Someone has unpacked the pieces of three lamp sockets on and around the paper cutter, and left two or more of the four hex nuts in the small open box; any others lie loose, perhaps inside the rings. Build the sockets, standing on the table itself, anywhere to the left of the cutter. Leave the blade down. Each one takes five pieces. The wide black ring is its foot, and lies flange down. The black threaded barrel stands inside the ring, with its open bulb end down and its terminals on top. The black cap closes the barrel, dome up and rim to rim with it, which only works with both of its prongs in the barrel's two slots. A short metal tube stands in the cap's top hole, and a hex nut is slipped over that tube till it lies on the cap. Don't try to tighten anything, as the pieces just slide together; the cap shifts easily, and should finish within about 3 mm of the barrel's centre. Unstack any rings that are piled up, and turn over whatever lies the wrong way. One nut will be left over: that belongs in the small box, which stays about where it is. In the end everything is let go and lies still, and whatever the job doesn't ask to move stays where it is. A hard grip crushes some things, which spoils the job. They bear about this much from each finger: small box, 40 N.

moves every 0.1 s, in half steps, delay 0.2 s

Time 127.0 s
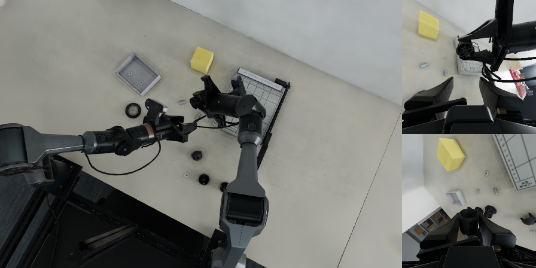C579 R498739326441573534531559426037 L492740309577552538564438454053

L474466534502466469500
L485478529504476479500
L496490523504486487500
L505498515503492493500
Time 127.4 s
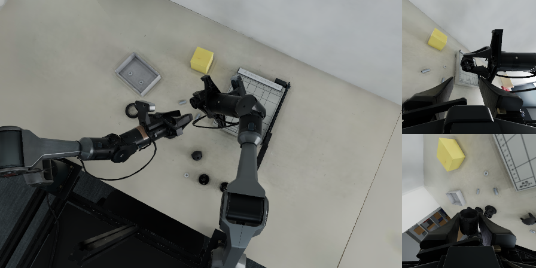C579 R498739326441573534531559426037 L488734314576539553561428466053

L509506515503494495500
L511506516504496497500
L512504518503496495500
L510502512
